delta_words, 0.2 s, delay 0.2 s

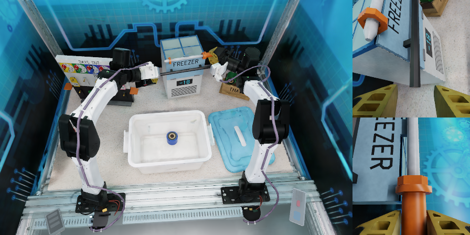R 158 647 738, -82 0 58, 0 -100 0, 21. L -95 689 655, 70 51 50, 17 57 -81, 35. Camera 945, 0 85 53, 100 0 0

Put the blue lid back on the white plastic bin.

R right 2 near 1 open 24 L right 0 tipaway 0 open 1
